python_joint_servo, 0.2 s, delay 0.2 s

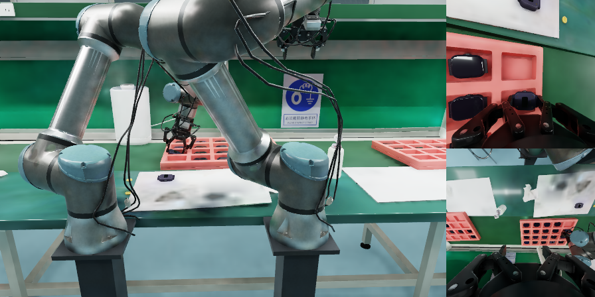R joints 45 -127 110 -94 -71 -41, 368 -322 435, 48 -2 -88, 1 100 -2, 87. L joints 59 -56 93 -117 -75 -34, 622 125 20, -1 31 -95, -4 95 31, 61. Camera -734 -36 503, 95 -3 -33, -4 -100 0
right.servo_j([0.779, -2.223, 1.918, -1.646, -1.243, -0.717])
right.gripper.move(0.087)
left.servo_j([1.035, -0.972, 1.621, -2.040, -1.308, -0.597])
left.gripper.move(0.061)

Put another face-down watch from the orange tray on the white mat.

left.servo_j([1.019, -1.087, 1.658, -1.987, -1.349, -0.607])
left.gripper.move(0.045)
